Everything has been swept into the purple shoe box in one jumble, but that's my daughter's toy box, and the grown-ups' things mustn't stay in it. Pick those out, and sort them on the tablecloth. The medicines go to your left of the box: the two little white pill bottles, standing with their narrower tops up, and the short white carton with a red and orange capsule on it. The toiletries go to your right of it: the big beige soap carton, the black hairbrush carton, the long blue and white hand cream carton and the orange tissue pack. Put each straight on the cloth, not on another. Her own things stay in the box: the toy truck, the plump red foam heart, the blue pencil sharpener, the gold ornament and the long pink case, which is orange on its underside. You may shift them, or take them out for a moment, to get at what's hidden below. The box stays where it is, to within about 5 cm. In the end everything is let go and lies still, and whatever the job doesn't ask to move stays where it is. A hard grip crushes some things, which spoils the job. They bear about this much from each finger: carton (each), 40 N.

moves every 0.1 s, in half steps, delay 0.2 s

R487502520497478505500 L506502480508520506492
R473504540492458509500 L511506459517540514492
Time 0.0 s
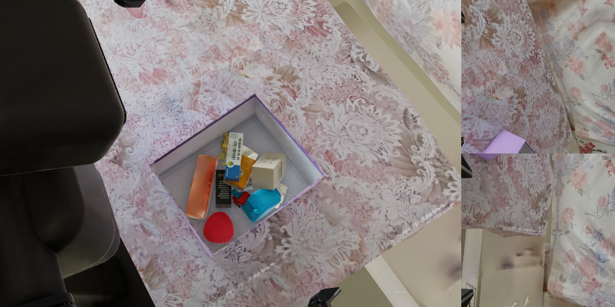C570 R552673244564558550561500421107e446666206 L458671407582558498497502400107e371658340

R472508541487448508492 L509516451519548518485
R472512541486442510492 L510522449519550518490e451448558
R474516535484442509490 L509526451520552521486e455446566
R475514536484444506495 L508528450521552522490
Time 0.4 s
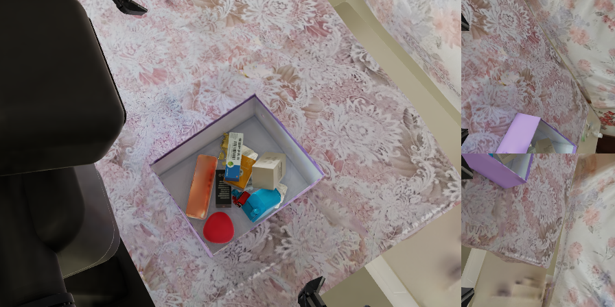C570 R545674254538566565585502448101e454661195 L461672398573566483465514407092e366653347

R474516538483444503494 L509528451521552519485
R474516538482442502495 L509528451518552520490
R474516538482442502493 L509526451518552520490
R477514538483442500495 L509526451521552519494
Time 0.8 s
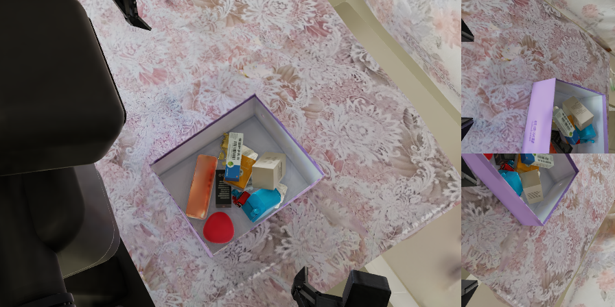C570 R539677262508574567599501487093e468653184 L463678389553579470432519429075e362644361

R477514538485442497493 L508528452521552519500
R477514538483442496495 L509526451521554519500
R477514538483442493493 L511526452521554519500
R480510540484442492495 L511526455519552518500
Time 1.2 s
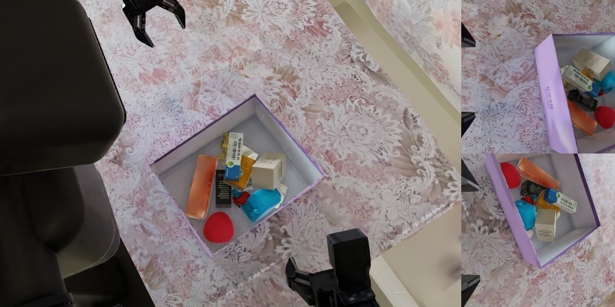C570 R533681270481581556596502530085e484646182 L465683379530590468409517462070e366637377

R480510540487444491493 L511526455520554516500
R482510541488444489495 L510528456522554517500
R480512544488442489493e565486546 L510530461520550516500
R479512546491442489495e566482549 L510530468519546515500e591474559
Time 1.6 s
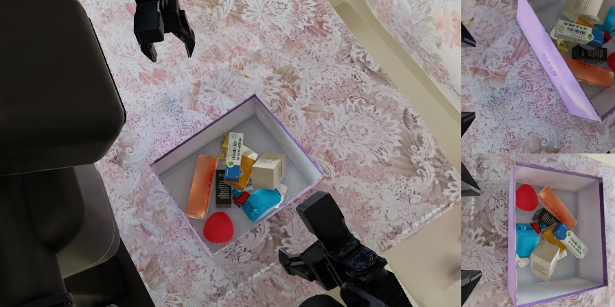C570 R527684277467588535575502566078e498643188 L467689370507597475400507501070e378629393

R482510541491442484493 L508516484512526508500e555488530
R481510543493442486495 L507502497503508502500
R477512545495442487493 L503498502
R479512546496444485495e549482560
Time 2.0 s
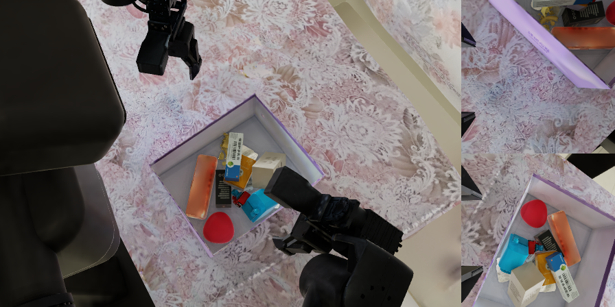C570 R522687285464592514541503591070e508641198 L468693366496598483402500521070e389625402

R477512545497444483493e550474558
R484510542498442482495
R481512543498442484493
R477514545501442484495 Le503488507
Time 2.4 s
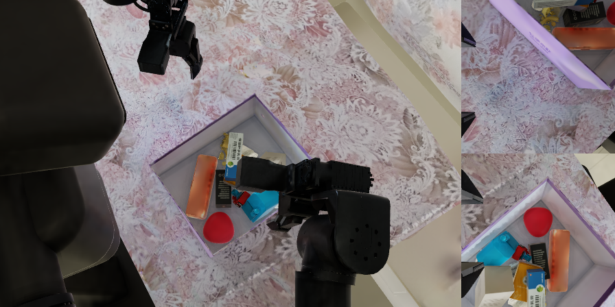C570 R517690294473596498500502600063e516640211 L468692366496598483402500521070e390625402

R477516545503442485493e533472561 Le503488507
R475516544503442485495e535462562
R485512540505442482495
R481512543508442484500
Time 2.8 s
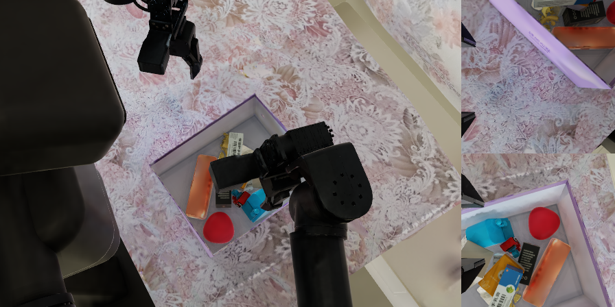C570 R512694302485598491459503591055e520638223 L468692366496598483402499521070e390624402

R478516543509444487500
R477516545509444490500e517466564
R477516545509442490500e517462564
R486512542510442485500
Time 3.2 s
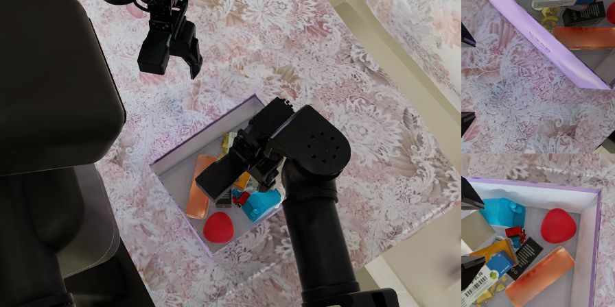C570 R506698311497600495426501567053e523634235 L468692366496598483402500521070e390624402

R478514543514444490500
R475518544514444493500
R475520541512448496500
R475522541511454498500
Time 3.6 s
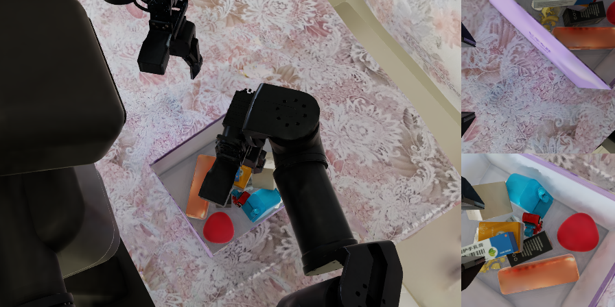C570 R503701319506600506405504530053e524630246 L468692366496598483402500521070e390624402

R486512524506476499500
R490502508500494500500
hold
hold
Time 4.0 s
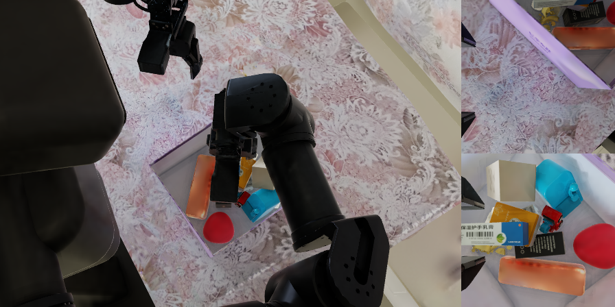C570 R499704324505599511401504511053e522631252 L468692366496598483402500521070e390624402

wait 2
R502520504
R503542507
R497552505
R495552504
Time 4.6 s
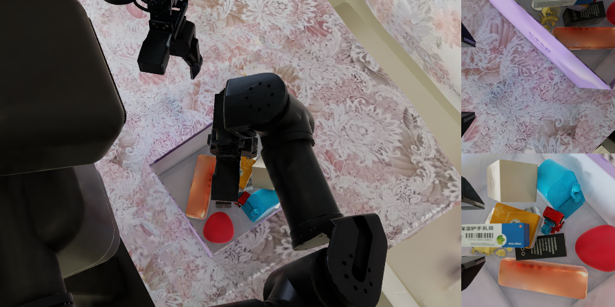C570 R500708326506599512401505511053e521632253 L468692366496598483402500521070e390624402

R496540502
R497530501e497500508
R497514501499498502460e501494506
R503504499498498499460
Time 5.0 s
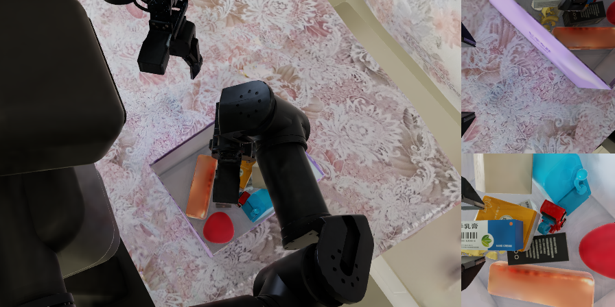C570 R500716326505599511401503511053e519635254 L468692366496598483402500521070e390624402

R501500503501500498460
R501500503500500500470
R500500500500500500470
R500500500500500500470
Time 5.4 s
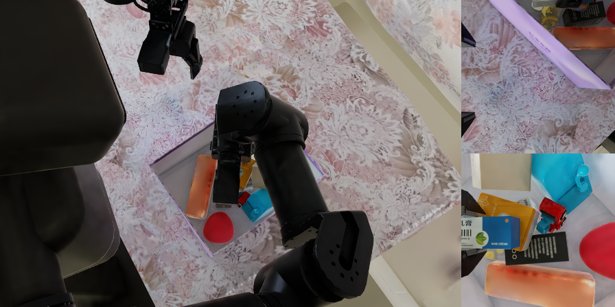C570 R500717326505599511401504510031e519635255 L468692366496598483402500521070e390624402

R500478500502504501490
R500456500502508501490
R518430491503516499490
R532416478503520499490
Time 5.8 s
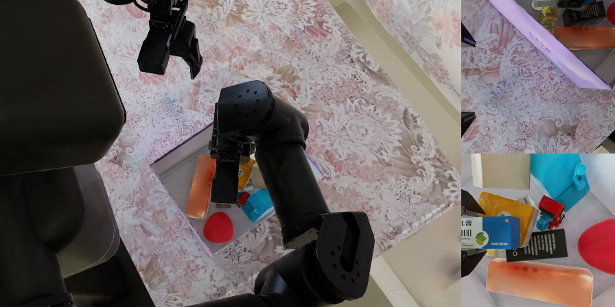C570 R499713326505599511401503512031e520633252 L468692366496598483402500521070e390624402

R555414458503524499490
R570414443503528499490
R583426431501530498490
R588436424501528498490
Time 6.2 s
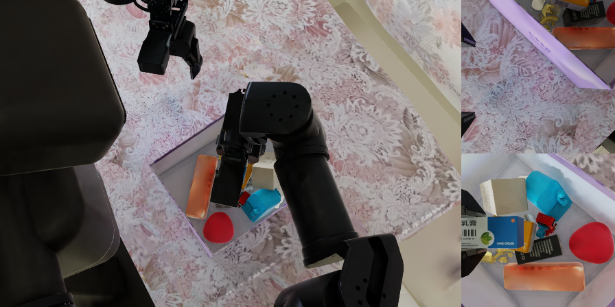C570 R507695318505599511404502529032e526628241 L468692366496598483402500521070e390624402

R592458417501528498490
R594474414504530498490
R589510415503530499490
R585542417502530501490
